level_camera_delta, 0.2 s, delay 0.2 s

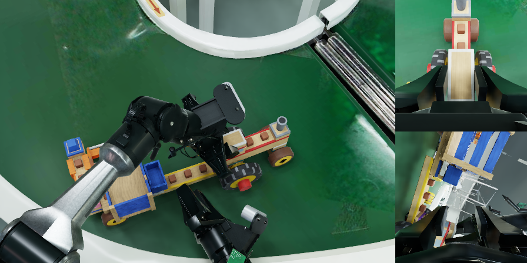R -15 896 310, -49 7 87, -37 -92 -13, 47. L 57 888 403, 52 83 20, 38 -2 -92, 31. Camera 1019, 0 90 43, 100 0 0

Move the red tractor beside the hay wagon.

R500500500500500500501 L498502502501499501469
